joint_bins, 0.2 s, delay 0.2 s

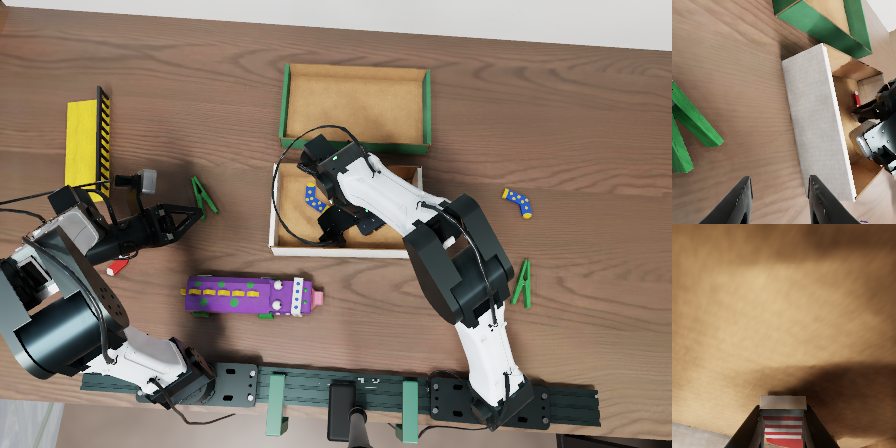R joints 41 128 92 -61 21 -82, 336 -46 20, 15 -35 -92, 84 53 -7, 18. L joints 37 100 45 -37 61 32, 286 288 85, 53 -70 -48, -14 -63 77, 28. Camera 10 23 925, 31 1 -95, 6 -100 1

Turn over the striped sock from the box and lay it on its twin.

124 120 135 115 115 126 0 124 122 117 140 136 145 78
